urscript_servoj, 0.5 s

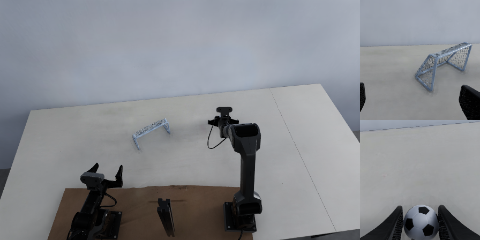R joints 2 125 -58 7 -26 -2, 512 -291 43, 80 -2 -60, -4 -100 -1, 34. L joints -4 0 -1 4 19 -5, 184 258 180, 96 -17 -24, -17 -99 2, 100. Camera -184 -33 1050, 57 -2 -82, -5 -100 -1
servoj([0.0430, 2.1761, -1.0200, 0.1236, -0.4611, -0.0430]) # right
rq_move(168) # right
servoj([-0.0771, -0.0049, -0.0112, 0.0661, 0.3301, -0.0939]) # left
rq_move(0) # left

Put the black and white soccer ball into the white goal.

servoj([0.3848, 2.0370, -0.7691, 0.2883, -0.6685, -0.0939]) # right
rq_move(196) # right
